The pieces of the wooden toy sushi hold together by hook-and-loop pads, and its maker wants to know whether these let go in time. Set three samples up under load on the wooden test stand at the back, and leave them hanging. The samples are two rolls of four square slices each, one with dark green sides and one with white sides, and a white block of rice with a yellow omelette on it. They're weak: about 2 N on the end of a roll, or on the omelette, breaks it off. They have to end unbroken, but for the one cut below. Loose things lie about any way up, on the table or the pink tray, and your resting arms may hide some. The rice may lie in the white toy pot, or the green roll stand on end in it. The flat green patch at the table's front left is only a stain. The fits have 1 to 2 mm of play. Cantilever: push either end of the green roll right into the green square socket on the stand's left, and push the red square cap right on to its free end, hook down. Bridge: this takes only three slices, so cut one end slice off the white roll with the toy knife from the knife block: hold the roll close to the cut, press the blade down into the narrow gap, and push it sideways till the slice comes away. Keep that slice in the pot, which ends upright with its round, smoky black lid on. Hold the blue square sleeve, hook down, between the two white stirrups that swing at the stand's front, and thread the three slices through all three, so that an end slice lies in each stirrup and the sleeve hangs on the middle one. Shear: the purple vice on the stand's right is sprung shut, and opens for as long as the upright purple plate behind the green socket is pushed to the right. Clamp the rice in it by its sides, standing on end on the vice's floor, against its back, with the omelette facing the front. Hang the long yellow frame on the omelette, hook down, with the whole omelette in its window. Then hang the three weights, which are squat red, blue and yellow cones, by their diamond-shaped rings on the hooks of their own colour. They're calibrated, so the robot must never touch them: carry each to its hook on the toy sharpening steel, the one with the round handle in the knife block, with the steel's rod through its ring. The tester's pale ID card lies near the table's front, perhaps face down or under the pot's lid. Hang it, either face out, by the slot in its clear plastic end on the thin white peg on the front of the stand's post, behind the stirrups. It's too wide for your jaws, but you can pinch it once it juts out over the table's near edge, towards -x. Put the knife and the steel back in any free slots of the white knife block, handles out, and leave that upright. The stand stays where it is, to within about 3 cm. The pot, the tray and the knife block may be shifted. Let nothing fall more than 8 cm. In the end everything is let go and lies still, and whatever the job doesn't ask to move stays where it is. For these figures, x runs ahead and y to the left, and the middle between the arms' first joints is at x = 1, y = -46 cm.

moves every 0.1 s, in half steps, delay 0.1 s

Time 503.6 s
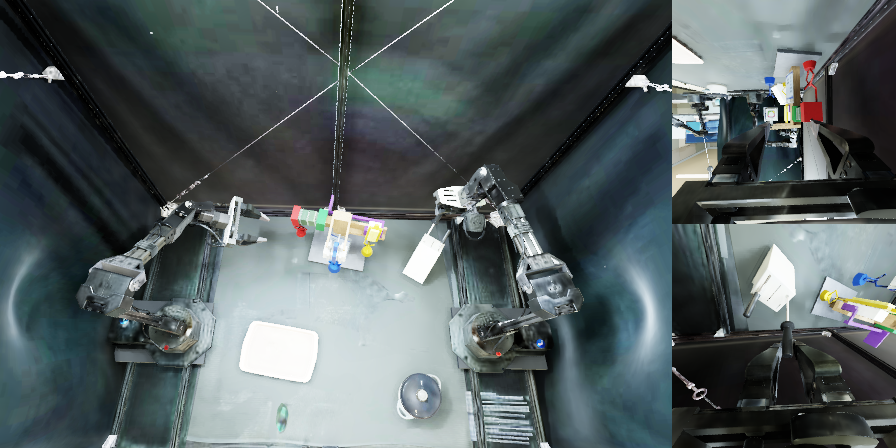C564 R586751383471595496405470487014 L458759371588548498502500600061

R497508490
R497508490
R497508490
R497506490
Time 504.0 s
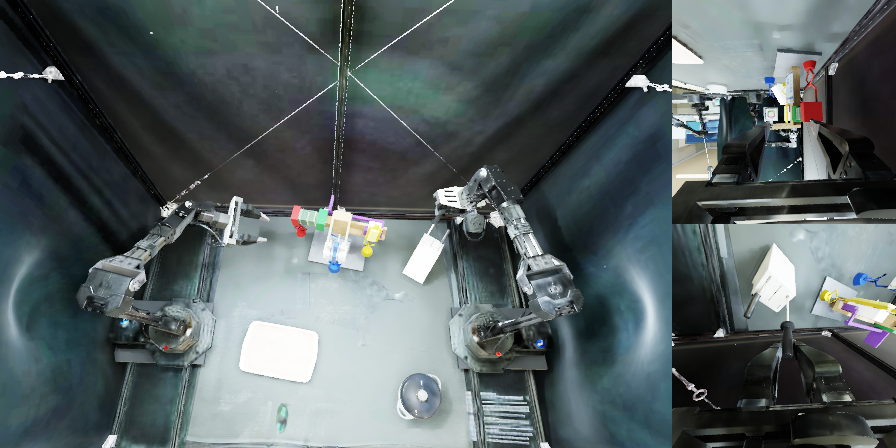C564 R586752382471595496405470486014 L458759371588548498502500600061

R498504491
R500504493
R500504493
R500504493
R500504493
R500504493
R500504493
R500504493
R500504493
R501504494
R502502496
